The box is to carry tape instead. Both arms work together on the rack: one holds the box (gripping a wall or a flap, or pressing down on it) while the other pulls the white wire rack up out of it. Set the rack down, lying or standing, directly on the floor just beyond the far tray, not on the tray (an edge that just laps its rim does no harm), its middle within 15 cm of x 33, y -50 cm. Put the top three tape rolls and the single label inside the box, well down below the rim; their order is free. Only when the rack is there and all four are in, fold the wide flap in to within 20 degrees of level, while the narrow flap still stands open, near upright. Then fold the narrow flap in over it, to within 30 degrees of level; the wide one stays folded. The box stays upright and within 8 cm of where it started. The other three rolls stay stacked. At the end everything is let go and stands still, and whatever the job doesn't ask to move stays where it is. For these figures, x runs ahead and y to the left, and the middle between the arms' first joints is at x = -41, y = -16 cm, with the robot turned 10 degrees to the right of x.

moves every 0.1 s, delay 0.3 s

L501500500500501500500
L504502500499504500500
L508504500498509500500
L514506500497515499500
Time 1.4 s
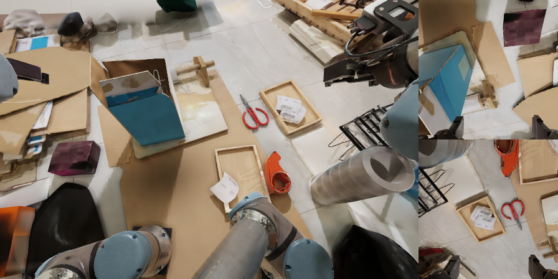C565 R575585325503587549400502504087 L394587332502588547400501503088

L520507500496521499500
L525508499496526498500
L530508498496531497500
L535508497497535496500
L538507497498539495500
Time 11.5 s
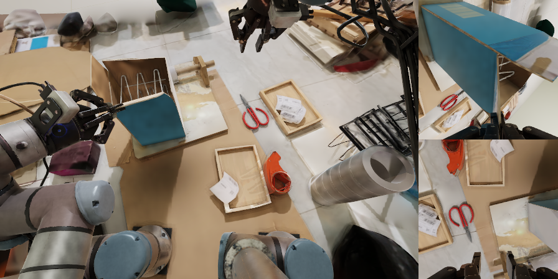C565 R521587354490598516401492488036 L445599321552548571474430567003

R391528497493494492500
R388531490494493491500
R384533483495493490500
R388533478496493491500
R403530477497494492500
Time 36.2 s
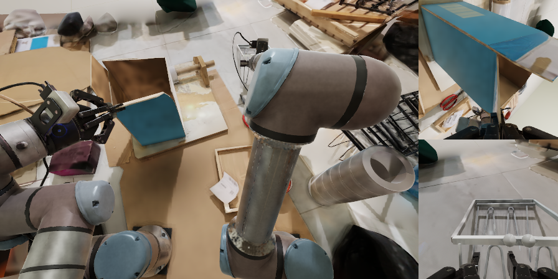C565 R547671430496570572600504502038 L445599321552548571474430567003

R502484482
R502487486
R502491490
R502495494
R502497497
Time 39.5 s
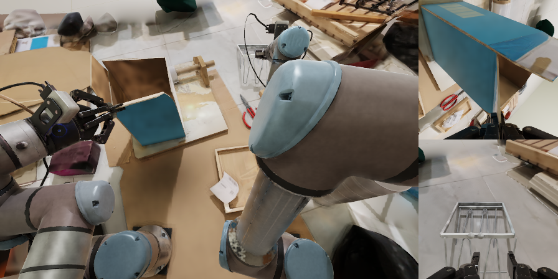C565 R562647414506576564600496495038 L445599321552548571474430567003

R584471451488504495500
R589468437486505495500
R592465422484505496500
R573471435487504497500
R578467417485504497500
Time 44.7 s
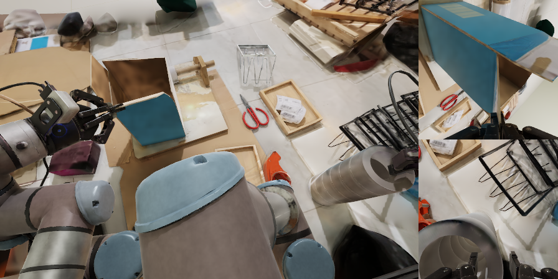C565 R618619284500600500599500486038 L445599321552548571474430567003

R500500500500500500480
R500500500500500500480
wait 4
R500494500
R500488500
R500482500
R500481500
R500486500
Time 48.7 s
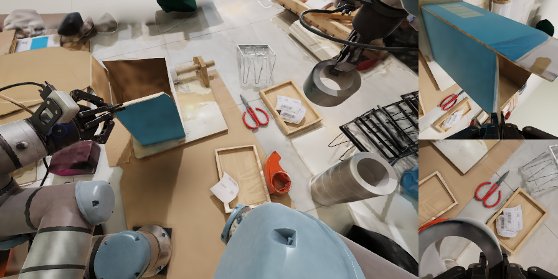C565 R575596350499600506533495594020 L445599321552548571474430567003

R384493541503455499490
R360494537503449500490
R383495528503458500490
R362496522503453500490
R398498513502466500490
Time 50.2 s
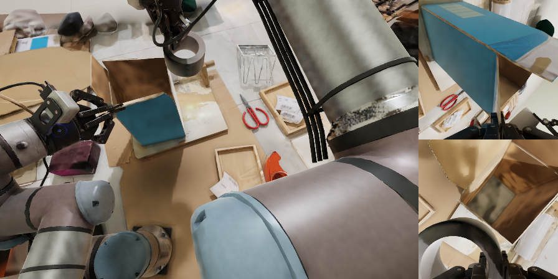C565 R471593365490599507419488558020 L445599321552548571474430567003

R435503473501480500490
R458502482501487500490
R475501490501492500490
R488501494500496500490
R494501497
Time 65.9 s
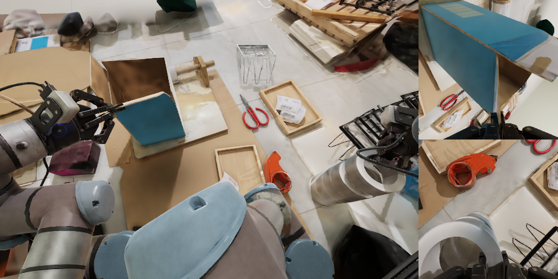C565 R610626298500600500532500595021 L445599321552548571474430567003

R460467581502472500490
R446464593503468500490
R429461603503464500490
R440471581502472500490
R425470585502469500490
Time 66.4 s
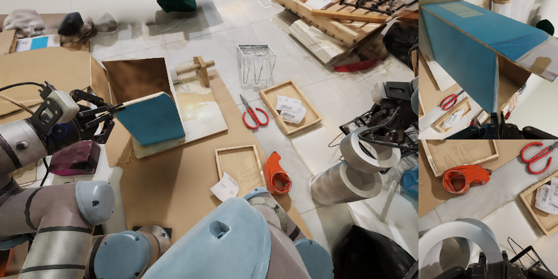C565 R604619313501600502513498599021 L445599321552548571474430567003

R407470587503467500490
R421476569502473500490
R399475573503469501490
R378474573503466501490
R398480557502473501490
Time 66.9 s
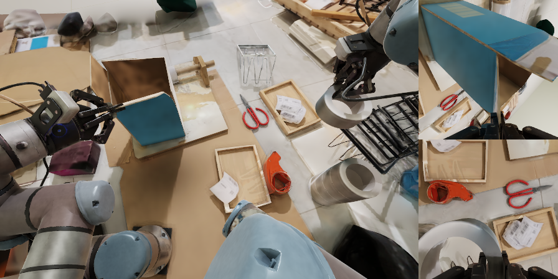C565 R581608343500600505477495597021 L445599321552548571474430567003

R374479557502469501490
R404486539501477501490
R379485538502473501490
R355484532502469502490
R379488523502474501490
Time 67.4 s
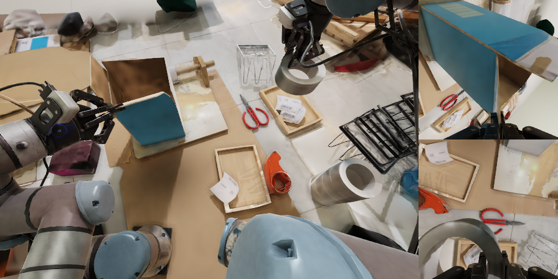C565 R552601360497600507451493587021 L445599321552548571474430567003

R358488516502471502490
R394492508501479501490
R374492500501475501490
R359493490501473502490
R384495489501478501490
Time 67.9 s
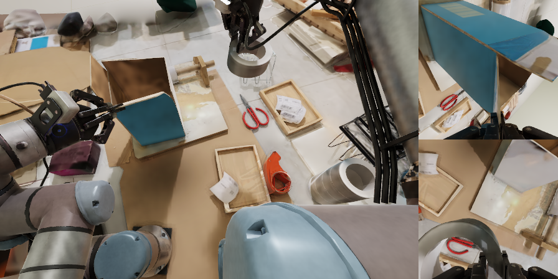C565 R511596369494599508427490568021 L445599321552548571474430567003

R374495479501476502490
R373496471501476502490
R400498475500481501490
R400499469500481501490
R408500467500483501490
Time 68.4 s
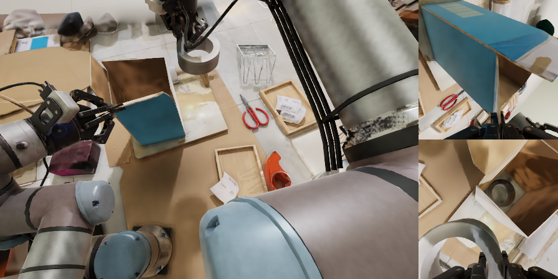C565 R478594366491599508414488550021 L445599321552548571474430567003

R417500467500485501490
R433501472500488501490
R455501480500492501490
R473501487500495500490
R485502493
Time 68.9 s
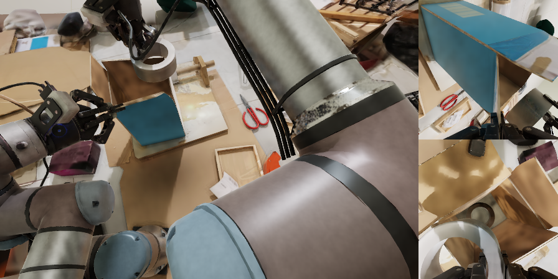C565 R449593357488599506406487532021 L445599321552548571474430567003

R492502496
R496502498
R497502499
R498502499
hold
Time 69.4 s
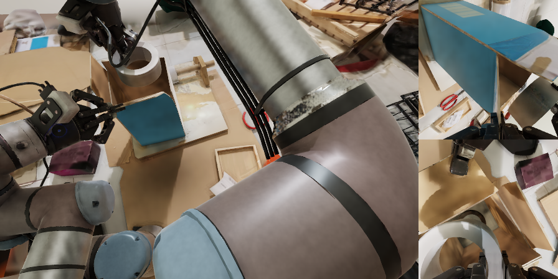C565 R440593353487599506405486527021 L445599321552548571474430567003

hold
hold
hold
hold
R500509502
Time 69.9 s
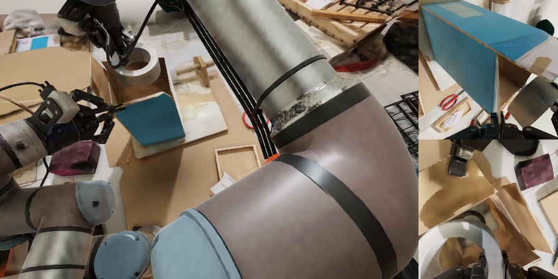C565 R439594353488599505405487527021 L445599321552548571474430567003

R498535507
R496570510
R497603510
R500625506
R502602503
R505597497
R506576495
R505554495
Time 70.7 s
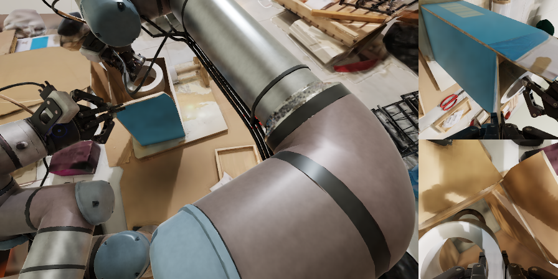C565 R438615355488599505405487527021 L445599321552548571474430567003

R504534496
R503519498
R502510499
R501505500
R501502501
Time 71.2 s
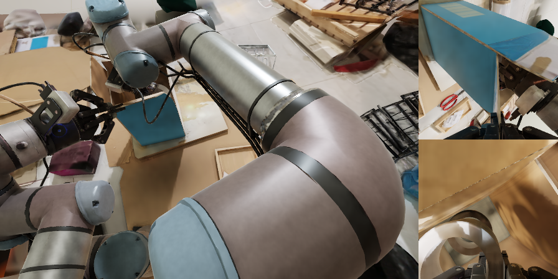C565 R439636354488599505405487527021 L445599321552548571474430567003

hold
hold
hold
R500499500
R499500500
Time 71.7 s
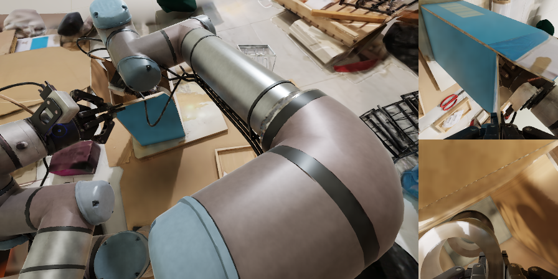C565 R440639354488599505405487527021 L445599321552548571474430567003

R499501500
R499502500
R499503500
R499504500
R500504500
R500504499500500500520
R500503499500500500520
R500502499500500500520
R500501499500500500520
R500501499500500500517
hold
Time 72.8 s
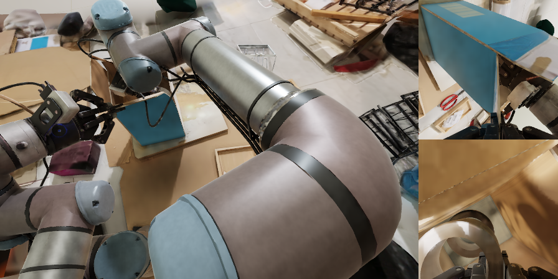C565 R440640354487599505405486527024 L445599321552548571474430567003

hold
hold
hold
R499488501
R497462504
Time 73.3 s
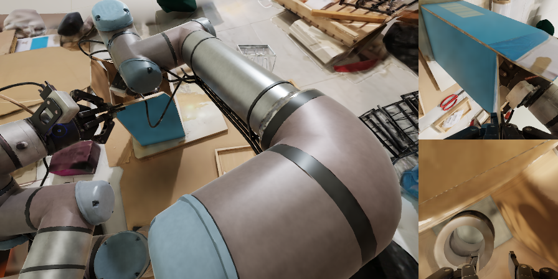C565 R440640354488599505405487527041 L445599321552548571474430567003

R497427504
R498396502
R500383497
R502396494
R503424493
R503452494
R502474496
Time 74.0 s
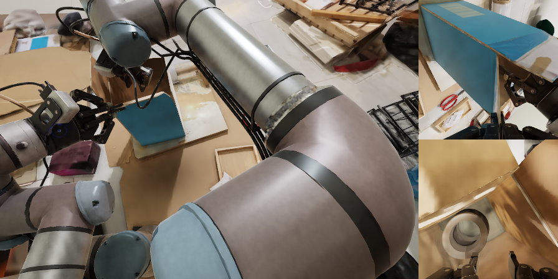C565 R439616355488599505405487527041 L445599321552548571474430567003

R501486498
R500493499
R500496500
hold
hold
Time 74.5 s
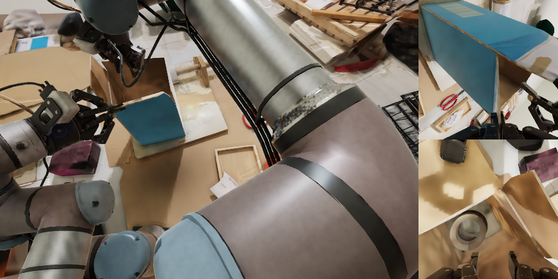C565 R440604353488599505405487527041 L445599321552548571474430567003

hold
hold
hold
hold
hold
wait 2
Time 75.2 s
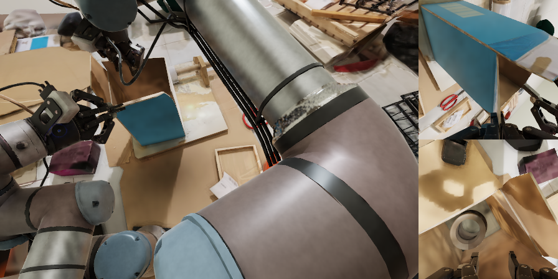C565 R440603353487599506405486527041 L445599321552548571474430567003

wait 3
R505500502
R518500508500503500500
R539500517500507500500
R566498527500513499500
R595498534500518499500
R623499538499523499500
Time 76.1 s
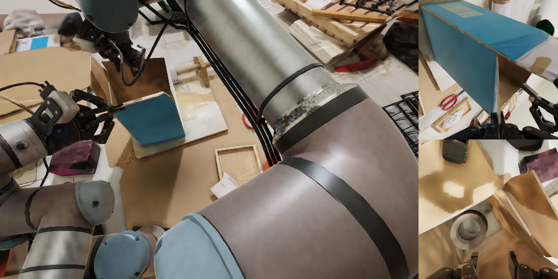C565 R442604354488599505405487528041 L445599321552548571474430567003

R602499529499519499500
R621500526499523499500
R639502520499526498500
R614502514499522498500
R635504507499526498500
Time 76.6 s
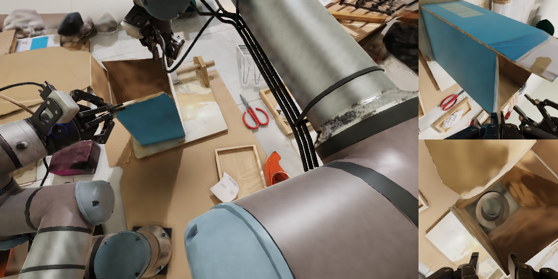C565 R468604364490599507411488544041 L445599321552548571474430567003

R601503502499520499500
R624506493499525499500
R645509480498530499500
R620508481498525499500
R636512466498530499500
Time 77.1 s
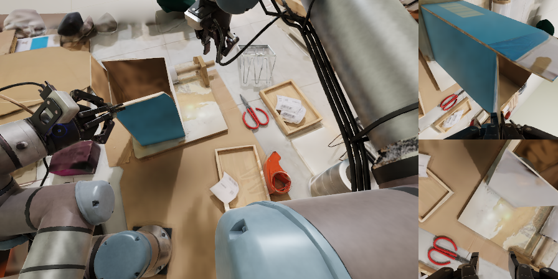C565 R505605368493599507424490564041 L445599321552548571474430567003

R599509472499522499500
R615513457498527499500
R625517441498532499500
R602514448498526499500
R608519433498530499500
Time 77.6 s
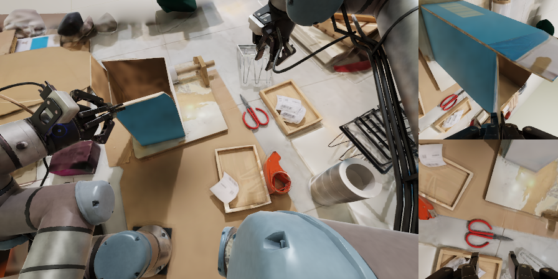C565 R545608362496600507446492584041 L445599321552548571474430567003

R606522421497533499500
R582519434498526499500
R582522423497529500500
R576525416497531500500
R573529407497533500500
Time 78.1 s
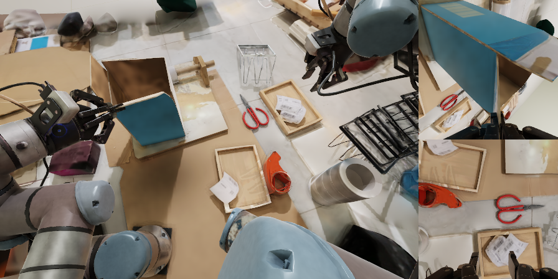C565 R576613345499600505471495596041 L445599321552548571474430567003

R566531403497534500500
R555532406498532500500
R543530415498529500500
R532527427498525500500
R522522441499521500500
